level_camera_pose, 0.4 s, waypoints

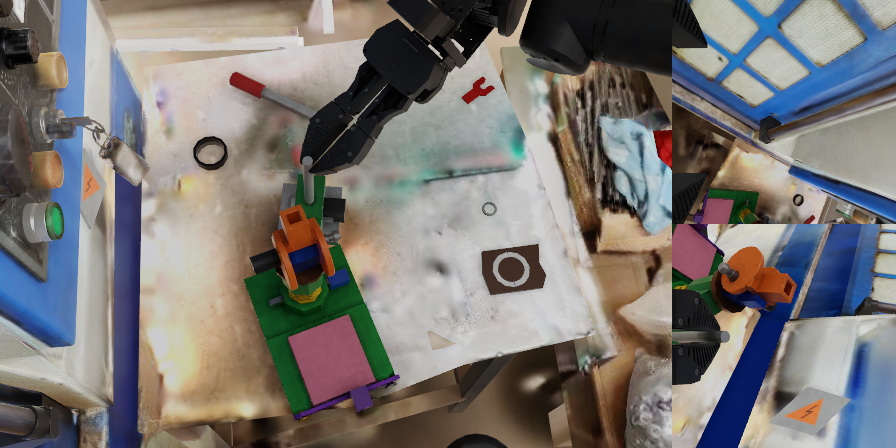R -21 836 406, -67 48 -57, -65 0 76, 11. L -209 511 -73, -32 84 44, 81 0 59, 108. Camera 1039, 0 93 37, 100 0 0
R495709352433548443435500576011 L448628232468584544581500559108

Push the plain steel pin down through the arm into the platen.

R495712352433548443435500576000
